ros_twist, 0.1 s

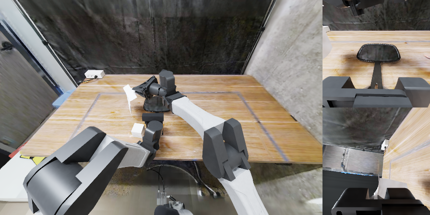R 572 170 186, 55 83 -11, 10 -19 -98, 7. L 480 65 10, 96 1 -28, 1 -100 0, 28. Camera 114 20 539, 69 2 -73, 2 -100 -1

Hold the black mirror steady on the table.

right_twist: {linear: {x: 0.005, y: 0.006, z: 0.000}, angular: {x: 0.00, y: 0.00, z: 0.00}}
right_gripper: {position: 0.000}
left_twist: {linear: {x: 0.000, y: 0.000, z: 0.000}, angular: {x: 0.00, y: 0.00, z: 0.00}}
left_gripper: {position: 0.018}
